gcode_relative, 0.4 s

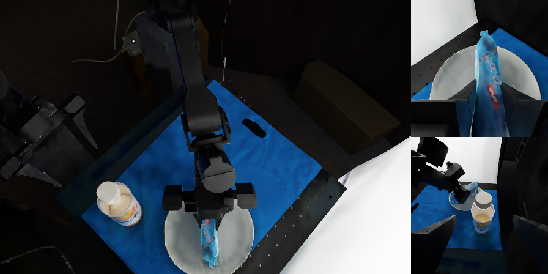R 284 -222 227, 83 9 -55, 11 -99 1, 86. L 521 -115 70, 48 -48 -73, -71 -71 0, 23. Camera 597 -209 817, -27 29 -92, 73 69 0

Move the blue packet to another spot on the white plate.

T1 G91 G1 X0.0 Y0.0 Z0.0 A0.0 B0.0 C0.0 S85.8
T2 G91 G1 X0.8 Y1.1 Z-3.2 A-0.1 B-0.2 C0.0 S59.8
